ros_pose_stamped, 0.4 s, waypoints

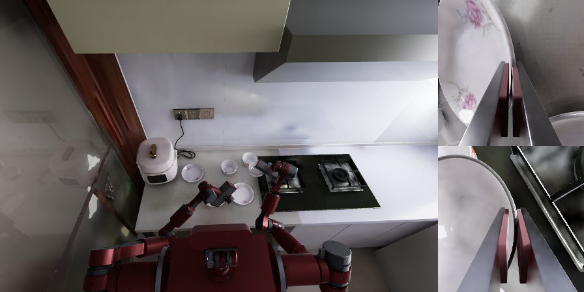R 592 -318 116, 47 -2 -88, -48 -84 -24, 6. L 452 -102 41, 14 -58 -80, -42 70 -58, 2. Camera -119 19 1201, 66 -4 -75, -5 -100 1
right_pose: {position: {x: 0.5917, y: -0.3180, z: 0.1164}, orientation: {x: -0.930, y: 0.275, z: -0.236, w: 0.060}}
right_gripper: {position: 0.0057}
left_pose: {position: {x: 0.4520, y: -0.1022, z: 0.0406}, orientation: {x: 0.227, y: -0.922, z: 0.313, w: 0.002}}
left_gripper: {position: 0.0024}

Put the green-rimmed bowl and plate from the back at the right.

right_pose: {position: {x: 0.5916, y: -0.3164, z: 0.1186}, orientation: {x: -0.929, y: 0.275, z: -0.240, w: 0.062}}
right_gripper: {position: 0.0000}
left_pose: {position: {x: 0.4526, y: -0.1030, z: 0.0272}, orientation: {x: 0.221, y: -0.923, z: 0.314, w: 0.002}}
left_gripper: {position: 0.0178}
